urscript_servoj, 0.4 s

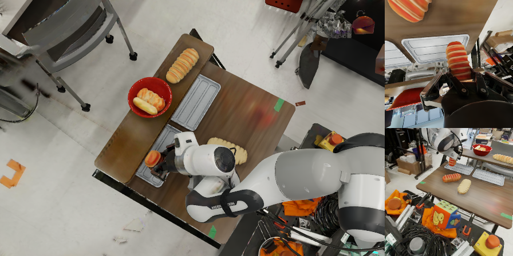R joints 11 46 10 -102 28 189 -17, 753 227 131, 59 24 -77, -12 97 20, 55. Camera 524 336 1204, 17 -25 -95, -82 -57 0
servoj([0.1925, 0.8058, 0.1816, -1.7857, 0.4821, 3.2947, -0.2933])
rq_move(95)

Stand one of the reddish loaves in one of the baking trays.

servoj([0.1941, 0.8406, 0.1803, -1.7567, 0.4765, 3.2994, -0.2918])
rq_move(205)
